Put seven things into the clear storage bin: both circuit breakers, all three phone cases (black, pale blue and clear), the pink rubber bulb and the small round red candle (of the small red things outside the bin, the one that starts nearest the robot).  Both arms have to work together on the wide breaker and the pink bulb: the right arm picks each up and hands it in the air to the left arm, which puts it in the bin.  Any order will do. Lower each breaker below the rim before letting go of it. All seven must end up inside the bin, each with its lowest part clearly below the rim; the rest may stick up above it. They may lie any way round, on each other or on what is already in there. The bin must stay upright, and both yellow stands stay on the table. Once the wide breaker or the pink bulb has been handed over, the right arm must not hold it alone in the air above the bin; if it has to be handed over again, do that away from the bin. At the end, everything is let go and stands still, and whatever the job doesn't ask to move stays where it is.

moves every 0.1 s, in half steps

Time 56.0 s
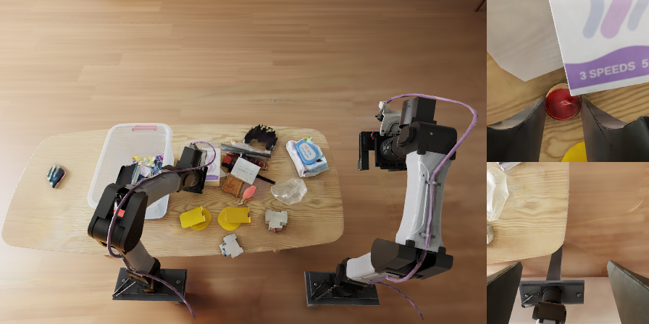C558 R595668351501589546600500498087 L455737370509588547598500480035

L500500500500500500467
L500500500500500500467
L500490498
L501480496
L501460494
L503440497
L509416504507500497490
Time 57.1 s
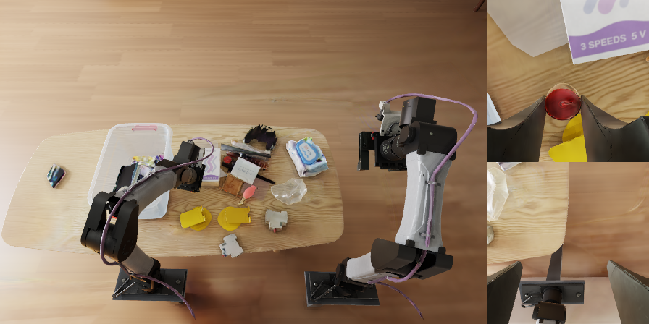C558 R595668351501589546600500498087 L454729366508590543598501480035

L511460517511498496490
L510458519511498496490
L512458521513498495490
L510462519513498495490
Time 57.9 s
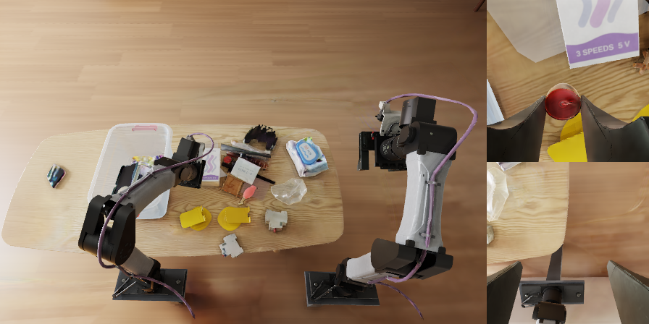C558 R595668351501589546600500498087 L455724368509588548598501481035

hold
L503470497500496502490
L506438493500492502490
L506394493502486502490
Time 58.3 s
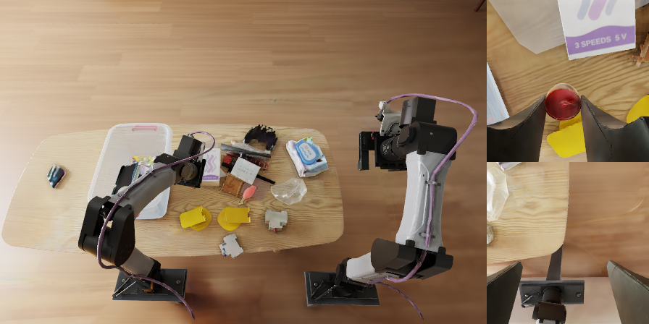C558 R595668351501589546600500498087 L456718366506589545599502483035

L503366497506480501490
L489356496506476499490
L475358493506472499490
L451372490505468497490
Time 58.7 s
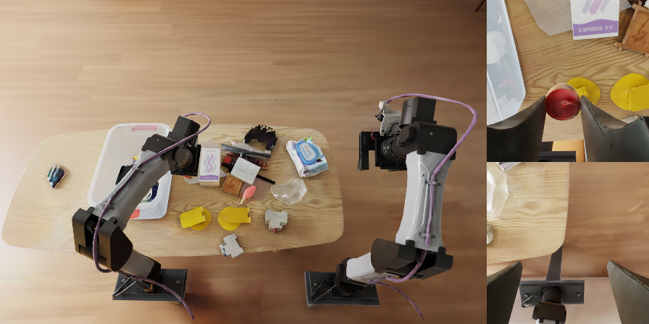C558 R595668351501589546600500498087 L454694363500589545600503493035

L431382487507466495490
L416416490507468495490
L411444493507474497490
L414466492502478500490
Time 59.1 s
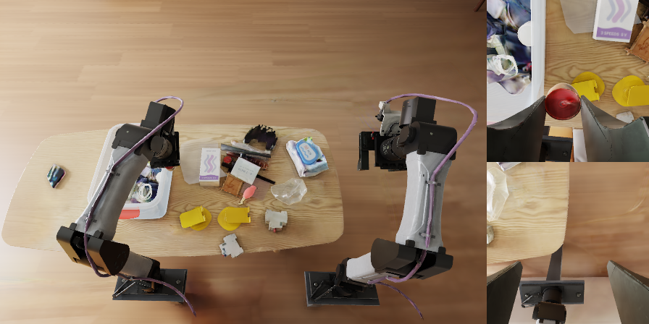C558 R595668351501589546600500498087 L441679362494587548599501511035

L438482493498486502490
L438498495498492502490
L427512495500494502490
L414520492500492502490
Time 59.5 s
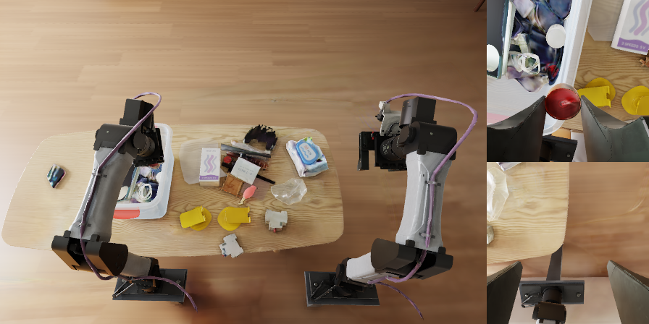C558 R595668351501589546600500498087 L429677362488586550598501522035

L437528487495498503490
L441544487491502502490
L437556489491502502490
L425564486492500500490
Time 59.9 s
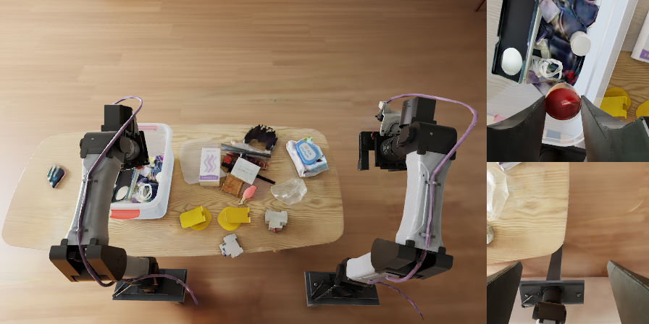C558 R595668351501589546600500498087 L417680362484585551596502527035

L446552484492504500490
L450556483492504498490
L448562487494504499490
L436574482494502499490
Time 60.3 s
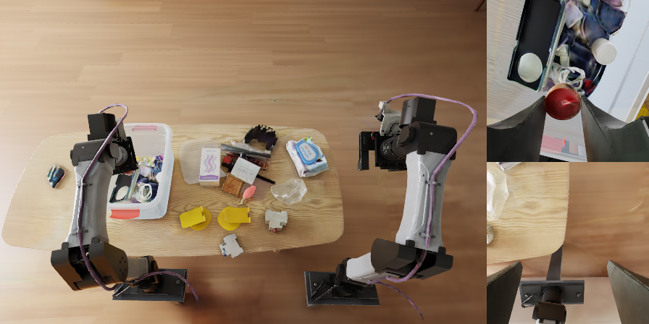C558 R595668351501589546600500498087 L407686361481584551595503531035

L455564482492504498490
L463570482493504496490
L466572487497502495490
L465576484495500495490
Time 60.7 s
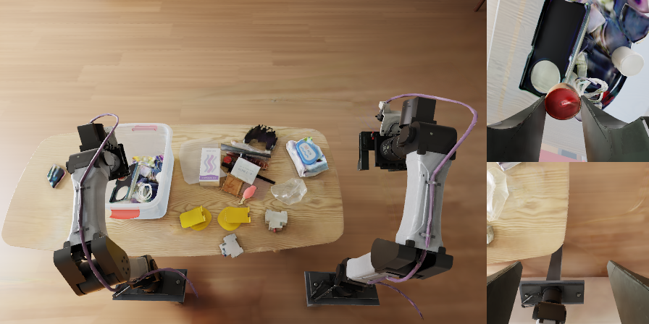C558 R595668351501589546600500498087 L399695360479583551594503534035

L471572482493500494490
L481558484495502495490
L491554486495502495490
L497552487495502495490
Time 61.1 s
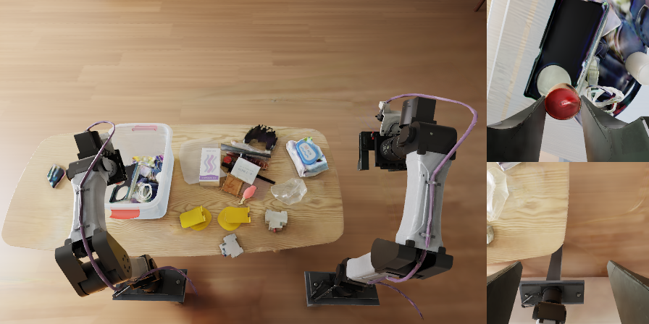C558 R595668351501589546600500498087 L395701360478583552593502537035

L499548485495500493490
L499546484495500493490
L499542485495500493490
L501542486497500495490
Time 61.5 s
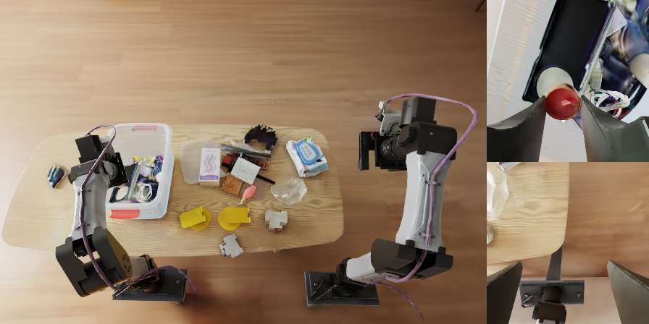C558 R595668351501589546600500498087 L394704360478583552593501538035

L501540486497498495490
L501540484495498493490
L501534484495498493490
L501528486495498495490
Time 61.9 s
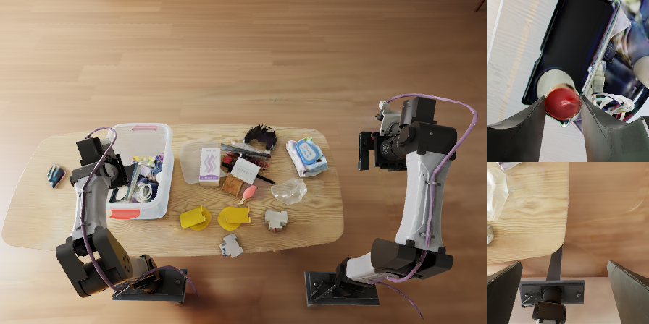C558 R595668351501589546600500498087 L393706360477582552592501538035

L505528487495500495514
L505526487495500495513
L505526487495500495511
L505526485495500495500
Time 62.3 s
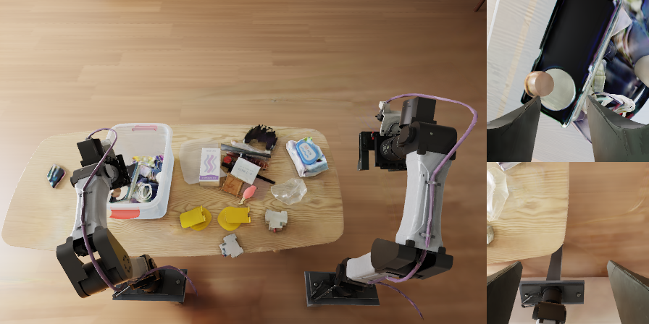C558 R595668351501589546600500498087 L393708359478583551592501539047

L504520489495500495500
L501510494
L500504498
L500504498
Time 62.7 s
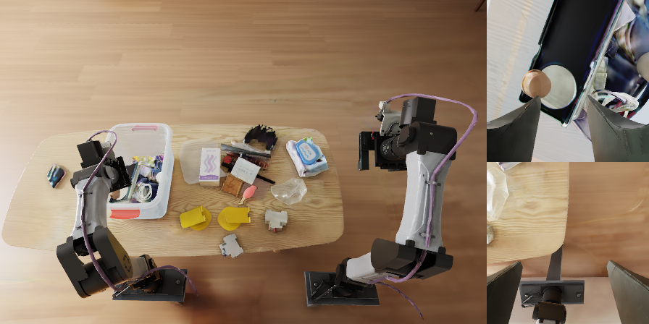C558 R595668351501589546600500498087 L394709358479584551592500539047

L502504498
L500504498
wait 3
L509476496
L518448492
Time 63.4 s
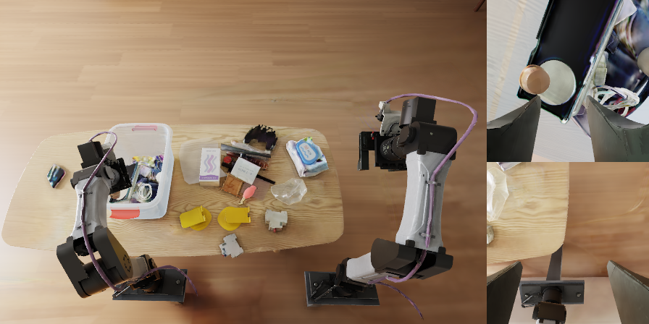C558 R595668351501589546600500498087 L395710355481586547592499539047

L544410487504504501538
L560374494515504505538
L583370487519504506522
L588382480517502506500
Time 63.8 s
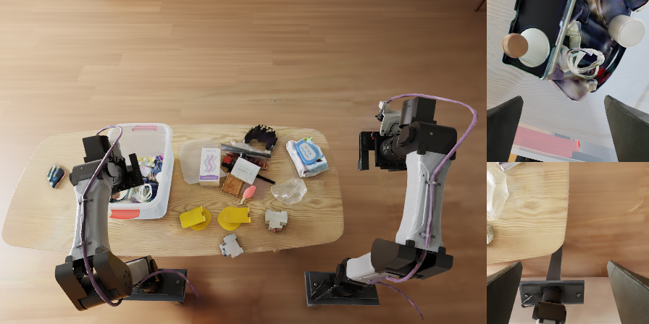C558 R595668351501589546600500498087 L407696350485587547594498533085

L580408478511496504500
L569426482511492504500
L561436482511488504500
L537448489511488504500
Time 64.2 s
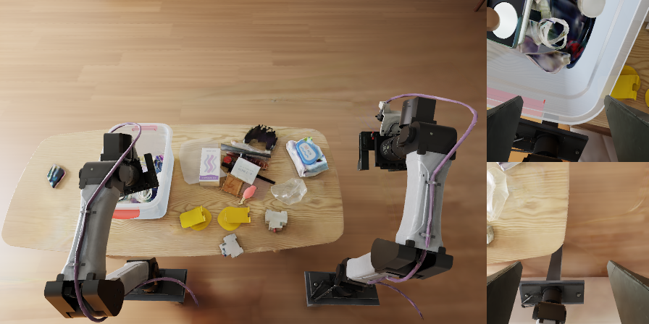C558 R595668351501589546600500498087 L421688345486587547595499531085

L541454490514488503500
L552462487511488504500
L568462480512490503500
L545462491514486501500
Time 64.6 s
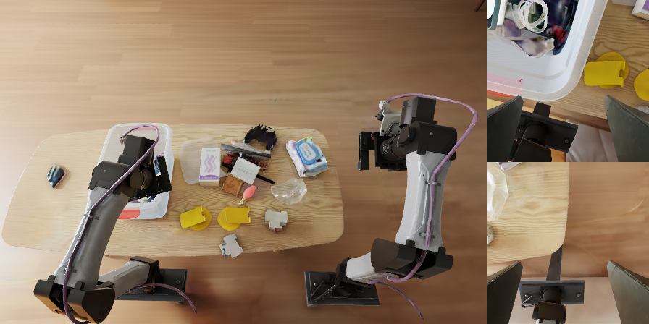C558 R595668351501589546600500498087 L432686341485587547595500530085

L544470493516484501500
L553476489514486501500
L569482484515490499500
L546480495515488499500
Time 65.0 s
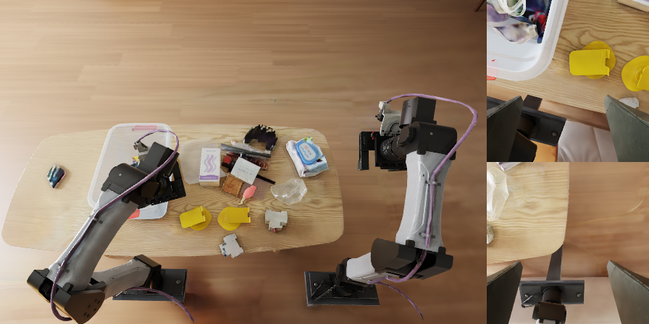C558 R595668351501589546600500498087 L442686336485586548596500530085

L546492497515484499500
L553504491512486501500
L565514485512488503500
L543512491510486502500
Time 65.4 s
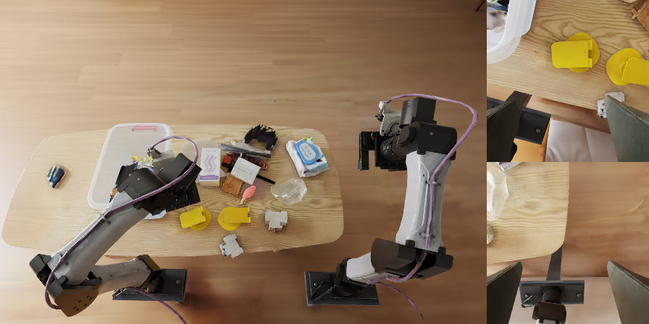C558 R595668351501589546600500498087 L452687333486585551595498530085

L537524489509484504500
L542534486511484504500
L552546478509486506500
L535534489509486506500
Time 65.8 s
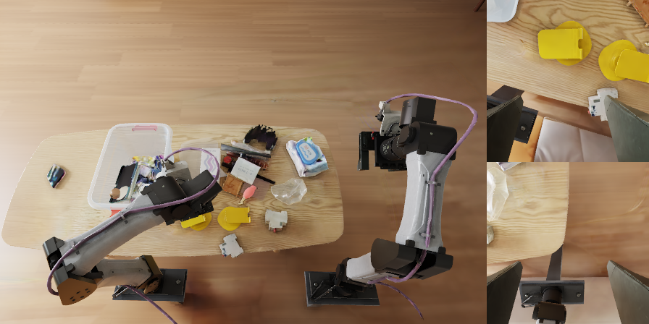C558 R595668351501589546600500498087 L460693329483584551594499533085

L535536491511486504500
L539540488513488505500
L551552480511488506500
L539538492512488503500
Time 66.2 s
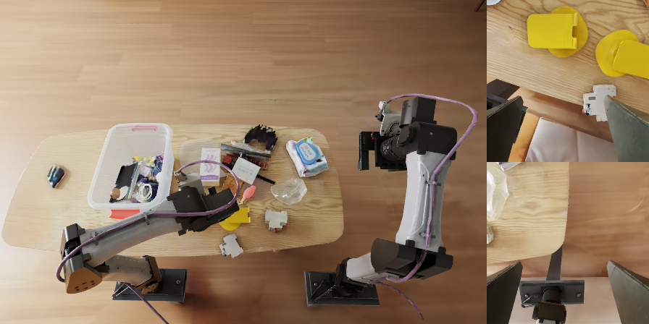C558 R595668351501589546600500498087 L467701324479583551593502536085

L539538492514488501500
L541542488514490501500
L551556480513490505500
L537542489511492504500
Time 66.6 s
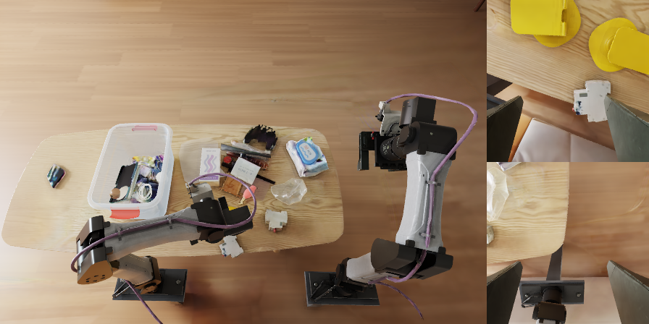C558 R595668351501589546600500498087 L474709320476582552592503539085

L537542489514490503500
L539544488514492501500
L544550485514492503500
L535546487511492504500
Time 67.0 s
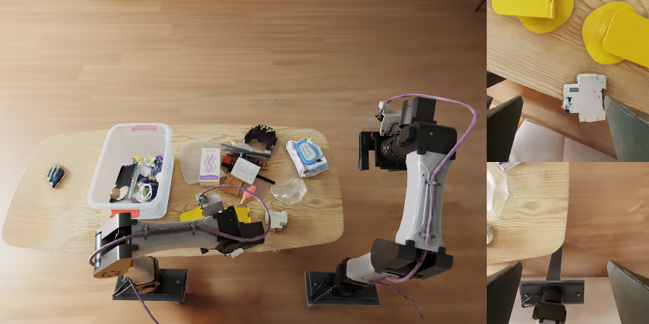C558 R595668351501589546600500498087 L479717317472580553591503542085

L523526497512494501500
L523518499510496500500
L523516499510498500500
L523522497510500502500
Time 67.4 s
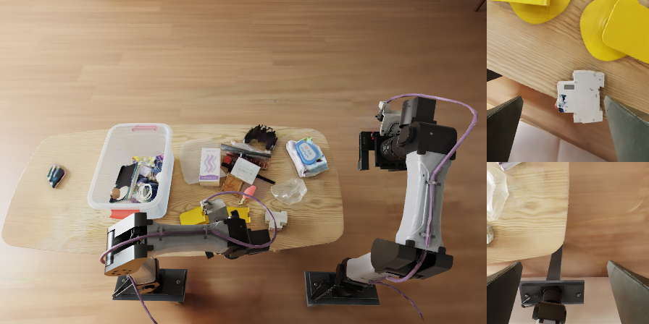C558 R595668351501589546600500498087 L482721315470579553589503545085

L525518497510500500500
L523512499510500500500
L520510500510500500500
L522510501510500500500
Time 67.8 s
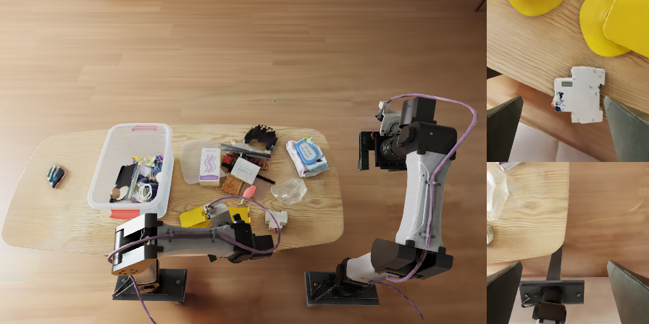C558 R595668351501589546600500498087 L483724314468578554588504546085

L524510501510500500500
L524506503508502500500
L523500505509502498500
L523494507509504496500
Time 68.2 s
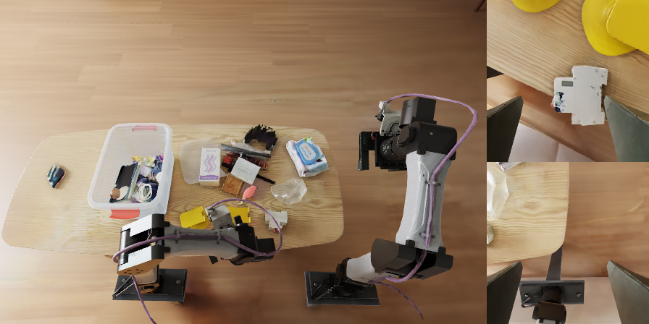C558 R595668351501589546600500498087 L484726313467577554588505547085

L523494507509504496500
L523494507509504496500
L521492507509504498500
L517494506507502497500
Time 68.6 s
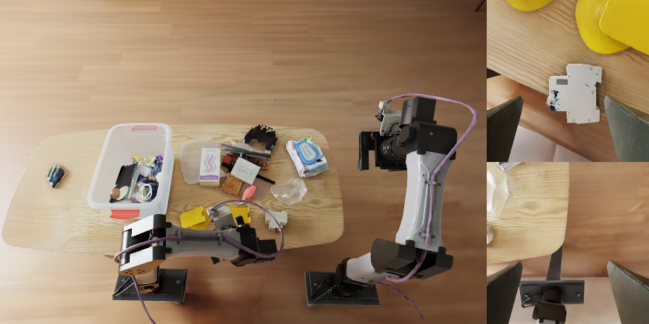C558 R595668351501589546600500498087 L486726314468577556588503547085

L511494504
L505498503
hold
hold
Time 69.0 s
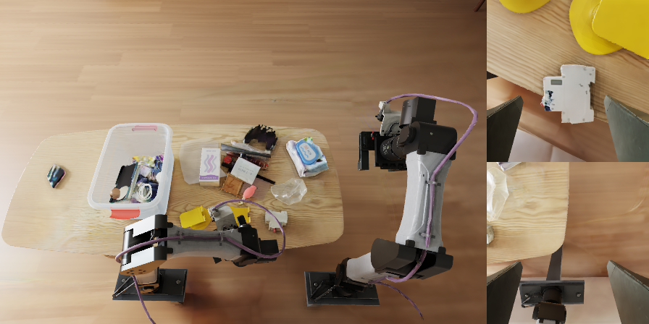C558 R595668351501589546600500498087 L487725314469576557589501546085

hold
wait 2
L498516498
L499532496500502500500
L495530495
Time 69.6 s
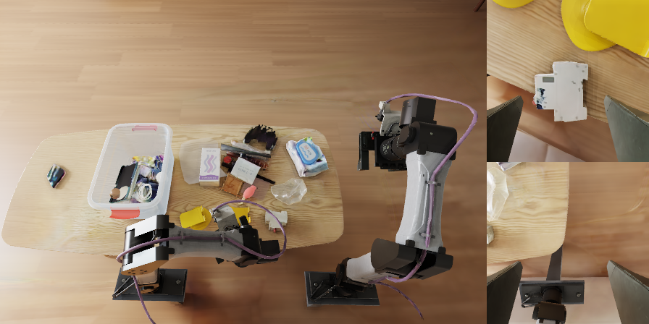C558 R595668351501589546600500498087 L489727314471576558589498546085

L481536494498502508500
L478540495498502508500
L478538497498502508500
L478534497498502508500
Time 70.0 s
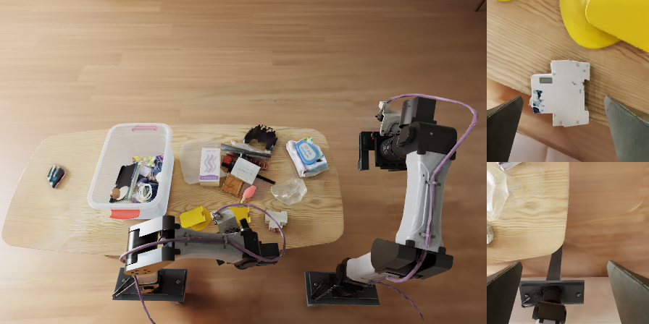C558 R595668351501589546600500498087 L489731314472577558589498546085

L480530498498502508500
L480530498498502508500
L478526497498502510500
L478524497498502510500
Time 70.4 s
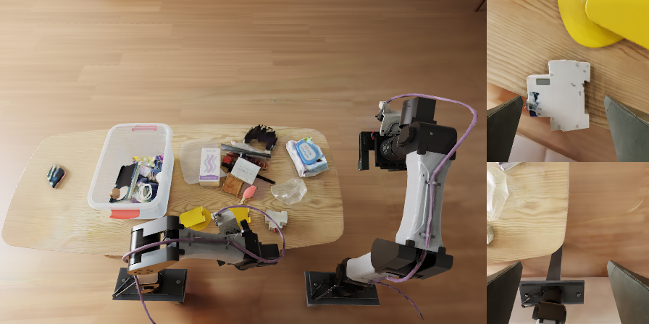C558 R595668351501589546600500498087 L490734314472577558589498546085

L480524498498502508500
L480524500498502508500
L480520500498502510500
L478518499498502510500
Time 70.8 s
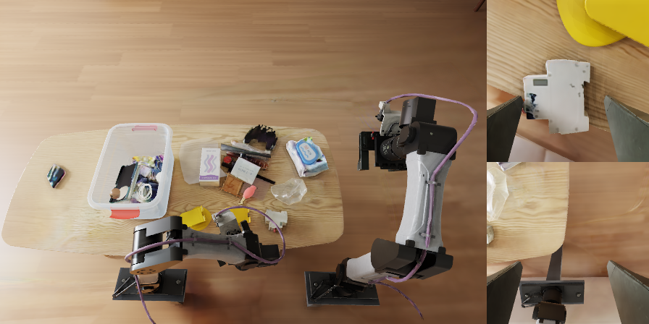C558 R595668351501589546600500498087 L490736314472577558589498546085

L478516499498502508500
L480512500498502508500
L478512499498502508500
L478510499498502508500
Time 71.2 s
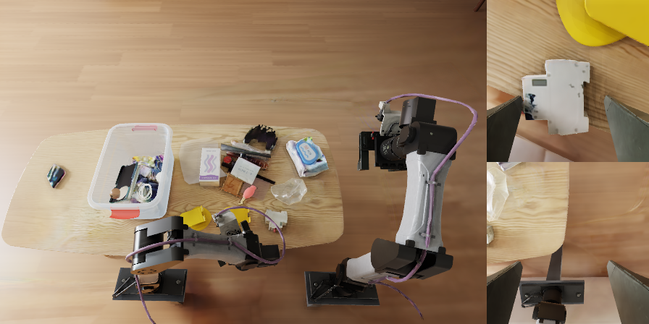C558 R595668351501589546600500498087 L490736314472577558589498546085

L478510499498502508500
L482508498499500506500
L490504500
L496502501
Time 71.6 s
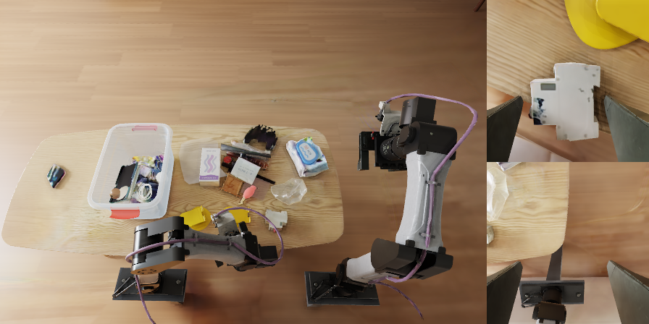C558 R595668351501589546600500498087 L488737314470576558589501545085

hold
hold
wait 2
L500500498500500500460
L500500498500500500460
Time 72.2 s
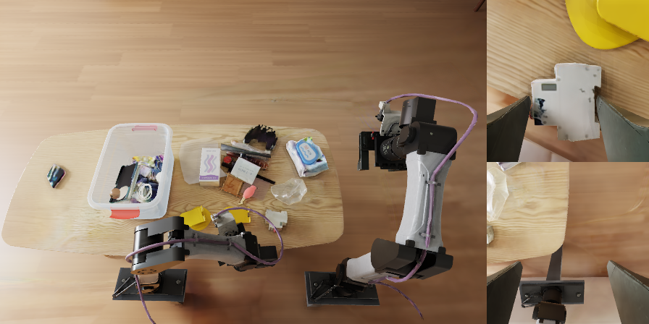C558 R595668351501589546600500498087 L488737314470576558589501545065

L500500500500500500460
L498500500500500500460
L498500500500500500460
L498500500500500502460
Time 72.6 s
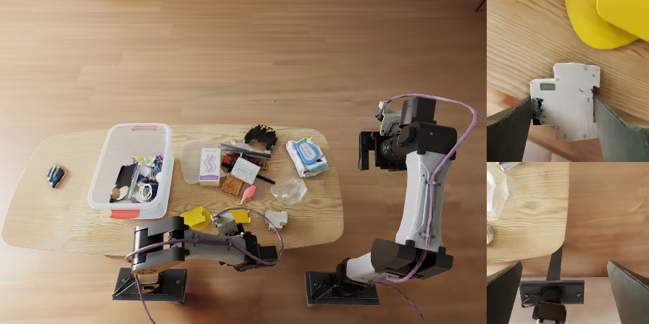C558 R595668351501589546600500498087 L488737314470576558589501545062

L498490500
L500480500
L502460500
L510442500
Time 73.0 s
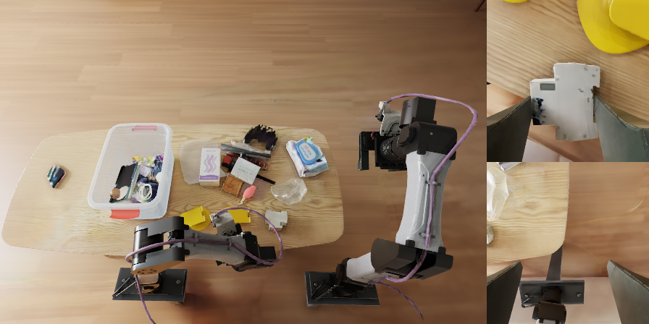C558 R595668351501589546600500498087 L484736313465574557589507545062

L524422503501500488490
L532408503501500484490
L530426502502500482490
L528452502502500482490
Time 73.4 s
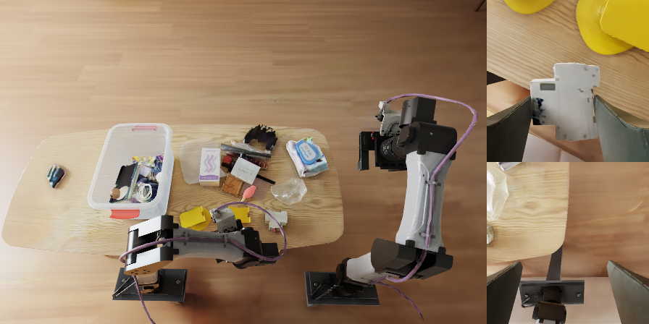C558 R595668351501589546600500498087 L485727313466574557589507545062

L522470503501500486490
L520474502501500488490
L520474502501500488490
L520474502501500488490
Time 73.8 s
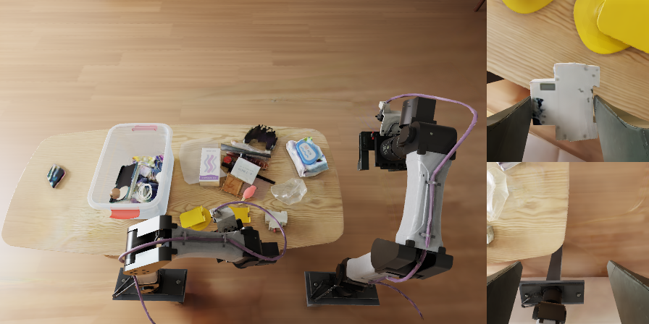C558 R595668351501589546600500498087 L486727314466575557589506545062

L516476501500500490490
L510484500501500494490
L504494499
hold
